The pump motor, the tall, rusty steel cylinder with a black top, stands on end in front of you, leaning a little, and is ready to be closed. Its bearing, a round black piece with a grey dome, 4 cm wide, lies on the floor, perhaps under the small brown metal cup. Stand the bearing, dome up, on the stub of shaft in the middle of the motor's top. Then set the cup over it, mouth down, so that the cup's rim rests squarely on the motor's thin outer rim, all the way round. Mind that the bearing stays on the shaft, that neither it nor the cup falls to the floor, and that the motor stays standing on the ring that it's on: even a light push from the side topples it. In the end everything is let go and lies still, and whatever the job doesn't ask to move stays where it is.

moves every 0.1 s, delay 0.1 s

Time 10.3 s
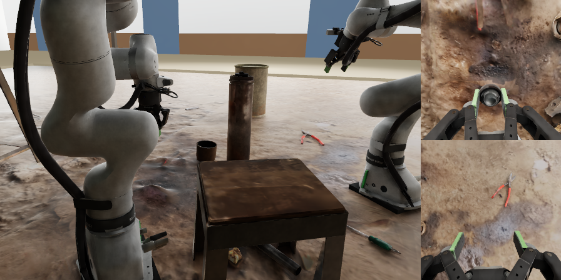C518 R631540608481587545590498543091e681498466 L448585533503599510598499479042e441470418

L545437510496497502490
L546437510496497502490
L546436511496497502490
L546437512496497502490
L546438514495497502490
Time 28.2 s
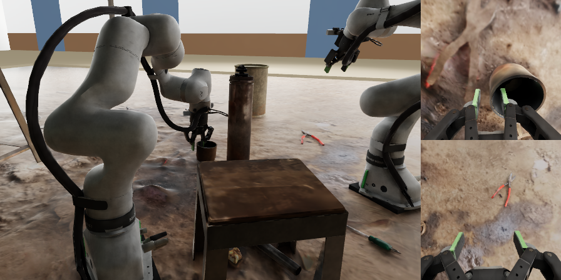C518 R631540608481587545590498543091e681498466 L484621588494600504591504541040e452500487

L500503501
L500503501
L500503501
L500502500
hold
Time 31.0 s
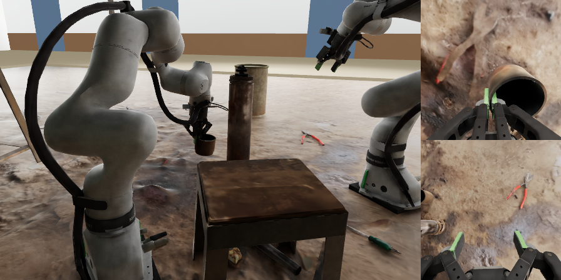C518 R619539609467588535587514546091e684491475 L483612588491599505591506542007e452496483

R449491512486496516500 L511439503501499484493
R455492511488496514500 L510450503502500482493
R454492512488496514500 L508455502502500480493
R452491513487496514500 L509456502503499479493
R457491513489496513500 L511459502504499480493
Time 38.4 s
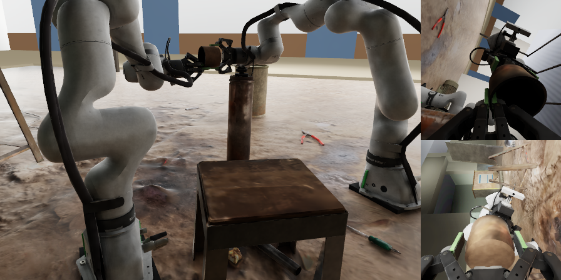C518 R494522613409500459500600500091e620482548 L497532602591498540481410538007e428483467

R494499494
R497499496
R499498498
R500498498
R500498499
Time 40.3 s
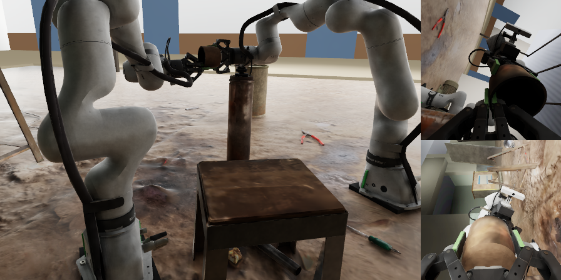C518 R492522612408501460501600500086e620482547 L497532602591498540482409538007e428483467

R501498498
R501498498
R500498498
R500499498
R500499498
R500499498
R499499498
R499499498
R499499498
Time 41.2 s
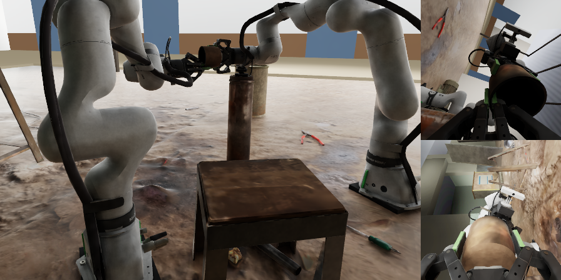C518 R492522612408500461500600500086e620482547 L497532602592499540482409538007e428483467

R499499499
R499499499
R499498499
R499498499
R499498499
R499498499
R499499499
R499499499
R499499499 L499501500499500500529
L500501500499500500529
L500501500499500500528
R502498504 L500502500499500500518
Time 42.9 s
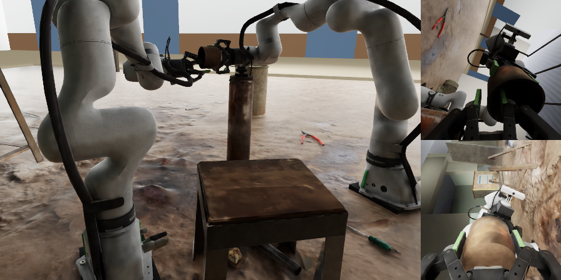C518 R492522611408500460500600501086e620482547 L497531602592499540482410539037e428483467

R500498500 L500502500
R499498499 L500502500
R499498499 L500502500
R506498502 L492502497
R512498505 L484502493
R526498509 L472502486
R538498511 L463501479
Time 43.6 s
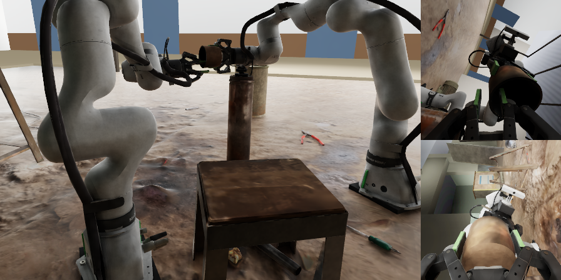C518 R493521613408499461499600500086e621481547 L494532602591498541481410539037e427483467

R547500511 L458500473
R539501505 L469500475
R530501497503499491490 L479501470505503506500
R522501491506498483490 L488502466510505509500
R518500487509498478490 L495503464516506512500
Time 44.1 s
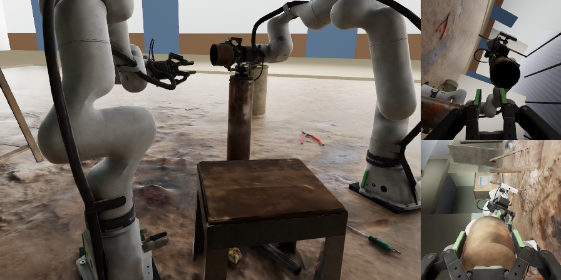C518 R506520618408502460502600501086e627479548 L481532597591498541481409537037e426481463

R517496489510500475490 L497503465520507514500
R516493490511501474490 L500504466522508515506
R516493492512501474490 L502504467523508515506
R515493493512501474490 L503504467523508515506
R515494494512502475490 L504504466523508515500
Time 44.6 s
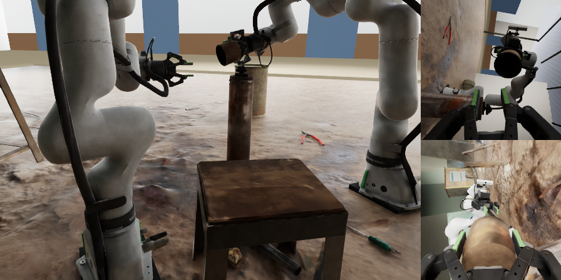C518 R513518613415533459530594513086e636474542 L481534588594504535498401515043e428478458

R514494495513502475490 L505505466523508516500
R514494496513502475490 L505505465524508516500
R513493496513502475490 L504505465524508516505
R512492497514502475490 L504504464524508515505
R511491497514501475490 L503505464523508515505
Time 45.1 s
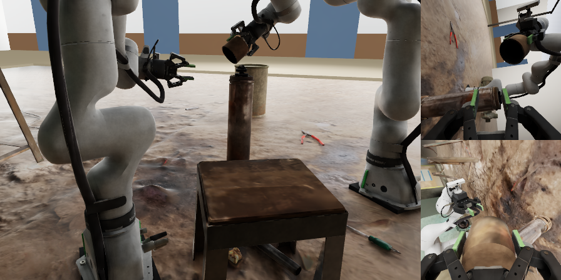C518 R521516609431563465558578525086e641472539 L483535580595512529517402486047e431475453

R511491496514500475490 L503505465523508515500
R511491495513500475490 L503505465523508516500
R511492496513500475490 L504505465523508516500
R509493496513499475490 L504505464523508516505
R508493497514499474490 L504505464523508515505
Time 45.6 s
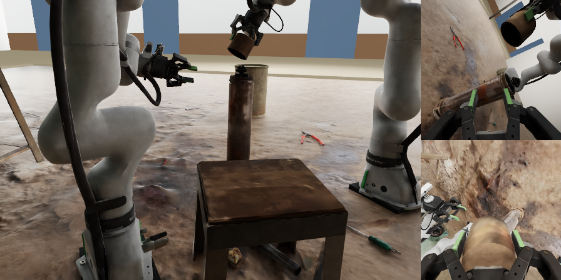C518 R527513605453585475578553534085e641472537 L485537571594522527531415458051e437473445

R505494499514499474490 L504506465523508516505
R503495500515499473490 L504506465523508516500
R501496501515499473490 L504507466523508516500
R499496502516499473490 L505507466523508516500
R499494491514499479490 L505507467523507516505
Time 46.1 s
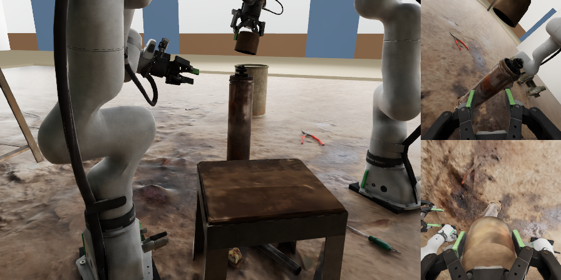C518 R533510600482597486589522540085e635473537 L486538562592530526540437434057e444471436

R499492480512499484490 L505508468522507515505
R499492481509499490490 L503507474517505513500
R497493475507499494490 L502506477515504512500
R494496471505499496490 L502506479514504511500
R492498464505498497490 L502506479515504511500
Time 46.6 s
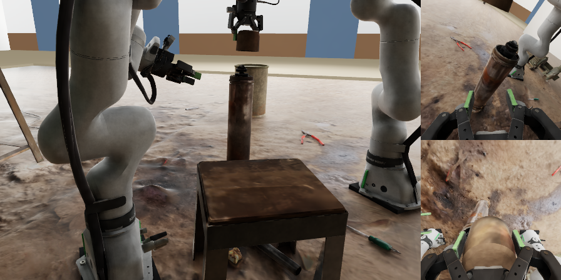C518 R532508590497600493591505541085e630474535 L488540553588538527542462418062e452471426

R494500472505498498490 L502505483511503508500
R493503469505498498490 L502505482513503509500
R492505467504498498490 L503505481515504510500
R491506469504498499490 L503504481515504510500
R490508469505498499490 L504504479515504510506
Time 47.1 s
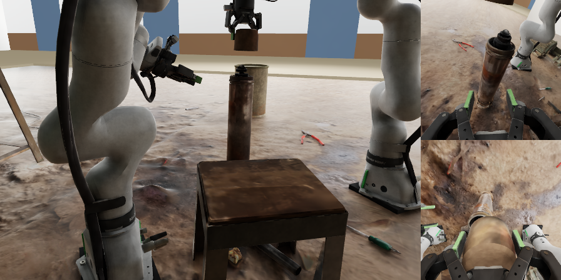C518 R529508575499600493591504541085e632473532 L489541548585543530541480411062e456472418

R491509473505498500490 L503503480515503509506
R491510478505498500490 L503503481514503508500
R491509484505498501490 L503502484512502507500
R492512492506498501490 L502501488509501504500
R493513498506498502490 L502500492506501502500
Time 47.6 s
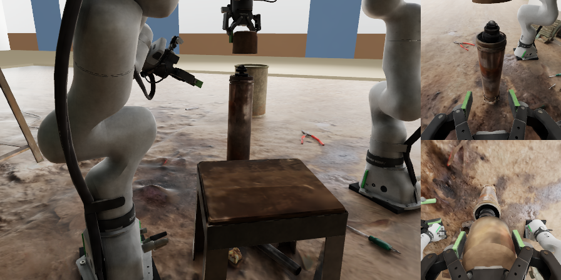C518 R528510565501600492591502541085e634473530 L490542544582547532538496408068e460474412

R494514502506498502490 L501500495504500500500
R495514503505498502490 L501500497
R496513503505498501490 L502500498
R496512502505497501490 L503499498
R495511502505497501490 L503499498
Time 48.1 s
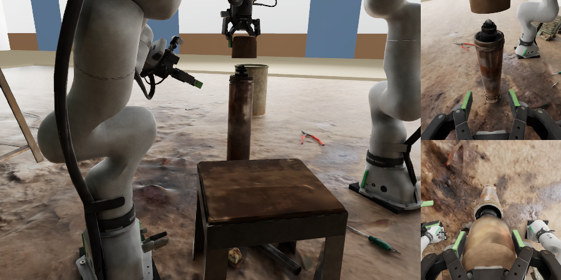C518 R527514564501600492592502540085e635472529 L490542543582547533538499408068e461475409

R494508503506497502490 L502499498
R494506503506497502490
R495503504506498502490
R495502504505498502490
R495502504505498502490
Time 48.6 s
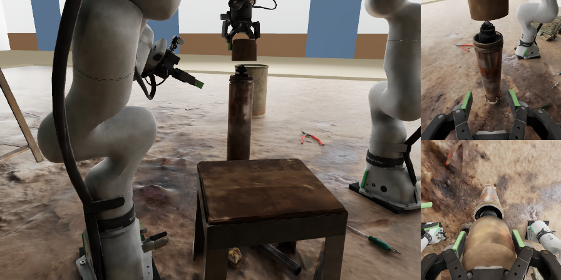C518 R527516563501600492592502540085e636472529 L490542542582547534538500408068e461475408

R495502504505497502490
R496502503505497501490
R498501502503498500490
hold
hold
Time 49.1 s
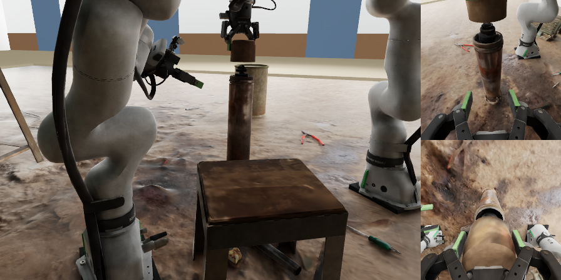C518 R526517564500600497591502542085e637472529 L490542542582547534538500408068e461475408

hold
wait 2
R499510502
R499518503
R500520503
R501521502
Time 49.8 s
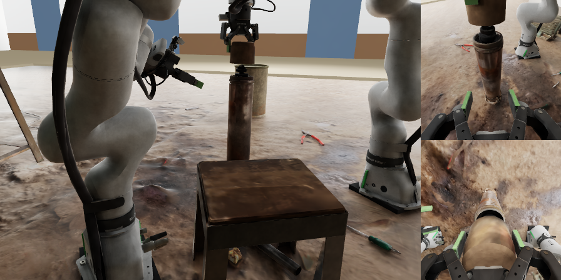C518 R525519564500600497591502542085e637472529 L490542542582547534538500408068e461475408

R502519501
R502516500
R503511500
R503509500
R502508500
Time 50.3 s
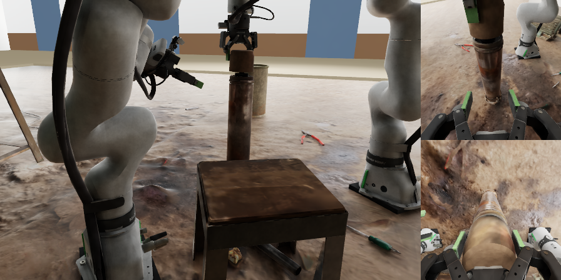C518 R525526565500600497591501542085e638472529 L490542542582547534538500408068e461475408

R502508499
R502509499
R502509499
R502506499
R502503500
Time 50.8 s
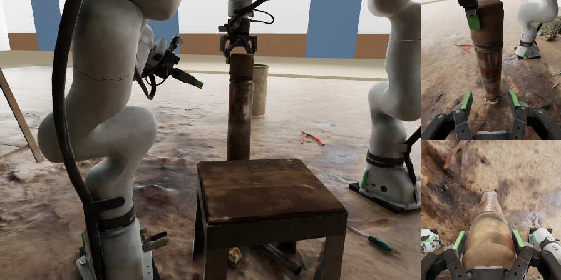C518 R525529565500600497591501542085e638471529 L490542542582547534538500408068e461475408

hold
hold
hold
hold
R501500500500500501514
R501500500500500501506
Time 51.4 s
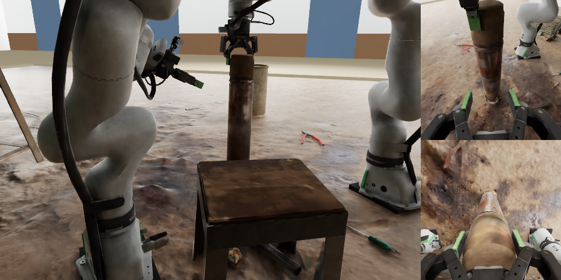C518 R525529565500600497591501542085e639471529 L490542542582547534538500408068e461475408

R501500501500500500506
hold
R501506501
R500509500
R500510500
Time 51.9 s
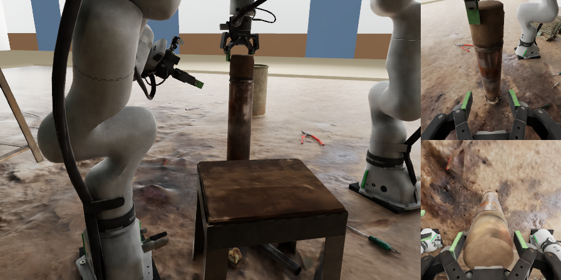C518 R526527565497600497591503542091e640471529 L490542542582547534538500408068e461475408

R499508500
R499505501
R499501501
hold
R498497503
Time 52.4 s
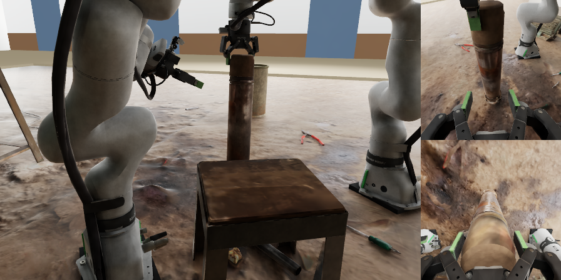C518 R526530564500600497591502542091e639471529 L490542542582547534538500408068e461475408

R497496506
R496495508
R495495509
R493490511
R492485513
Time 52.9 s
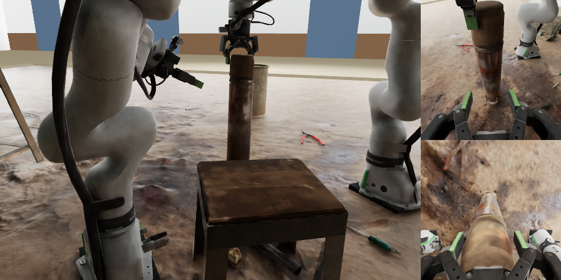C518 R525529567499600498591502542091e639471529 L490542542582547534538500408068e461475408

R492476514
R492469515
R492456514
R492445513
R490437512
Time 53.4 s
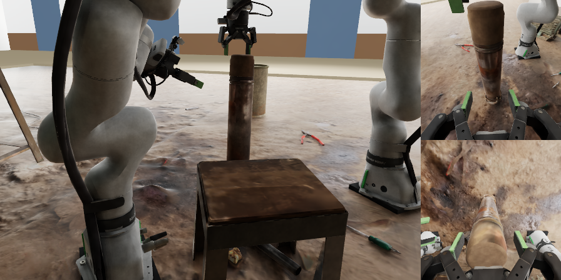C518 R524520573499600499591501542091e634473530 L490542542582547534538500408068e461475408

R489433511
R488453507
R487473503
R488491500
R491498497
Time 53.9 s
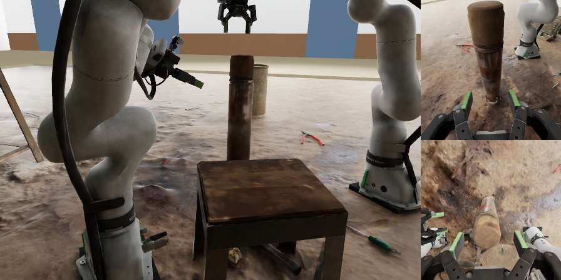C518 R523501577499600499591501541091e624477533 L490542542582547534538500408068e461475408

R494498497
R497497496
R498496497
R499497498
R499499498
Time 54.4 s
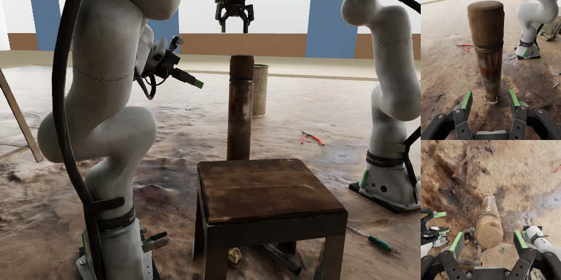C518 R521501576500600497591501542091e620478534 L490542542582547534538500408068e461475408

hold
hold
hold
hold
hold
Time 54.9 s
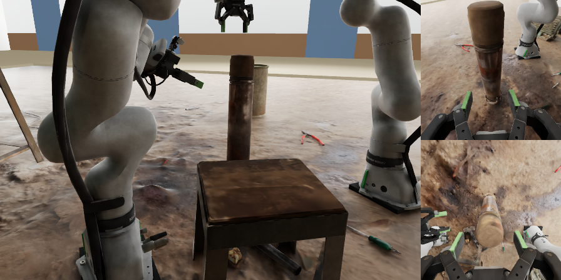C518 R521501576500600497591502542091e620479534 L490542542582547534538500408068e461475408

hold
hold
hold
hold
hold
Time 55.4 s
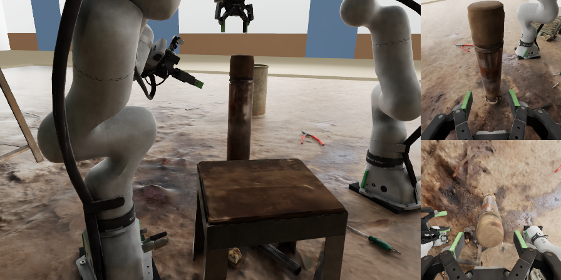C518 R521501576500600497591502542091e620479534 L490542542582547534538500408068e461475408

hold
hold
hold
hold
hold
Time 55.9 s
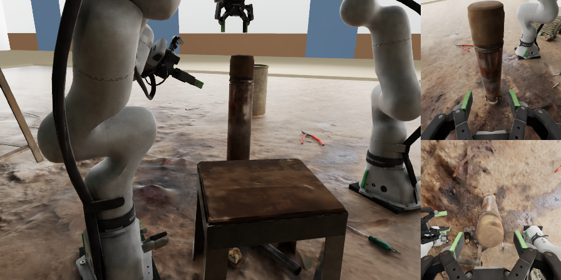C518 R521501576500600497591502542091e620479534 L490542542582547534538500408068e461475408

done
